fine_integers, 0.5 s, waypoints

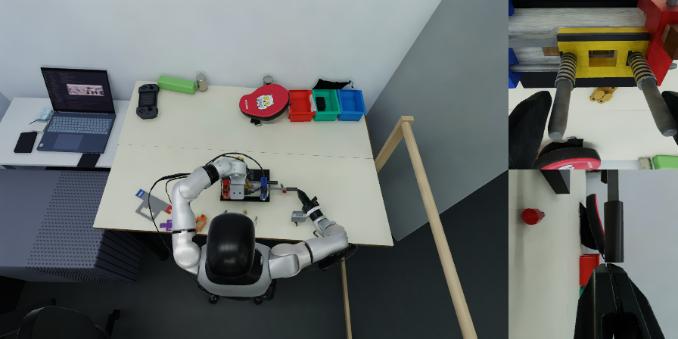R 319 -230 77, 85 52 -4, 4 1 100, 0. L 338 14 136, 26 1 -96, -2 100 0, 79. Camera -155 -40 1126, 48 0 -88, 3 -100 2
31857,-22977,7728,9298,16356,15790,0,33812,1362,13640,-279,28750,106,7921

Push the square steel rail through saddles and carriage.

32002,-20878,7951,9307,16310,16104,0,33804,1357,13663,-263,28769,108,8014
